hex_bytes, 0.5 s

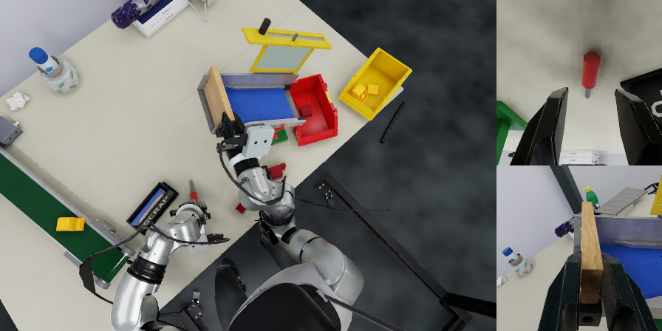R -38 572 258, -32 3 95, 86 44 27, 14. L -138 771 104, -9 92 39, -97 1 -24, 36. Camera 823, 0 96 26, 100 0 0

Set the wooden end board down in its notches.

89A8257DC7F880D8069BD7F981CA2D8018067FE8E0
